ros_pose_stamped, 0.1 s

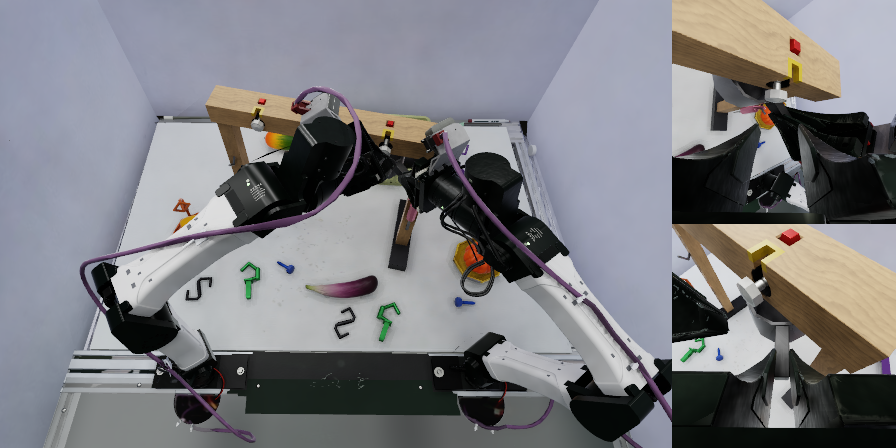R 279 -114 355, 82 52 -24, 54 -84 0, 14. L 264 -58 403, 76 -54 -36, -16 -69 70, 41. Camera -172 21 944, 51 -1 -86, 0 -100 1
right_pose: {position: {x: 0.2786, y: -0.1145, z: 0.3547}, orientation: {x: -0.756, y: -0.223, z: -0.591, w: 0.173}}
right_gripper: {position: 0.0138}
left_pose: {position: {x: 0.2642, y: -0.0582, z: 0.4028}, orientation: {x: 0.818, y: 0.097, z: 0.419, w: 0.381}}
left_gripper: {position: 0.0406}

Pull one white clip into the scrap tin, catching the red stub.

right_pose: {position: {x: 0.2784, y: -0.1146, z: 0.3549}, orientation: {x: -0.756, y: -0.223, z: -0.591, w: 0.173}}
right_gripper: {position: 0.0000}
left_pose: {position: {x: 0.2699, y: -0.0599, z: 0.4036}, orientation: {x: 0.816, y: 0.097, z: 0.422, w: 0.382}}
left_gripper: {position: 0.0397}
